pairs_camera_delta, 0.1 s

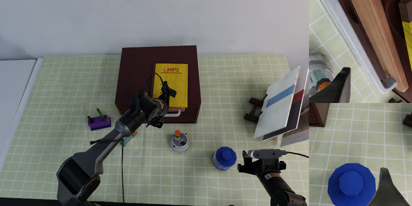R 338 176 736, 2 -33 94, 100 -7 -5, 43. L 47 16 830, 35 1 94, 39 -91 -14, 99. Camera 945, -8 -48 -88

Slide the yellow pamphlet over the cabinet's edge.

R: position x=+2 y=-4 z=-4 rotation rx=+0.7 ry=+0.3 rz=+0.1 grip=+1 | L: position x=-6 y=+8 z=+16 rotation rx=-2.4 ry=-2.5 rz=+1.0 grip=+1
